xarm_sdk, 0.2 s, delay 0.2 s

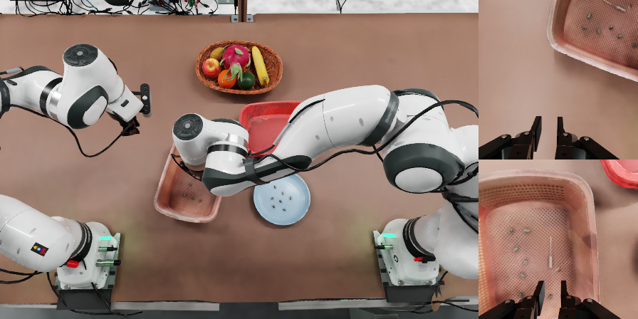R 201 133 104, -2 -2 -100, -27 -96 2, 24. L 345 356 189, 0 0 -100, -100 -9 0, 22. Camera -89 23 1049, 35 0 -94, -1 -100 0
right.set_servo_cartesian([201.2, 133.2, 103.6, 178.8, 0.6, -15.9])
right.set_gripper_position(227)
left.set_servo_cartesian([344.8, 356.0, 188.7, -179.8, -0.2, -84.7])
left.set_gripper_position(213)

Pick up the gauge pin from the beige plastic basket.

right.set_servo_cartesian([205.0, 141.8, 89.9, 179.6, -0.2, -16.6])
right.set_gripper_position(225)
left.set_servo_cartesian([344.9, 355.9, 188.8, -179.7, -0.2, -84.7])
left.set_gripper_position(208)
